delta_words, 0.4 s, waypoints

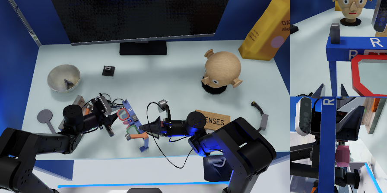R -10 722 249, -100 0 0, 0 100 1, 16. L -99 762 340, 84 23 50, 51 0 -86, 19. Camera 864, 0 89 46, 100 0 0

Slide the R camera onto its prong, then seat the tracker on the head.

R down 2 tipaway 0 close 16 L left 40 down 2 near 10 tipaway 2 cw 19 tipleft 12
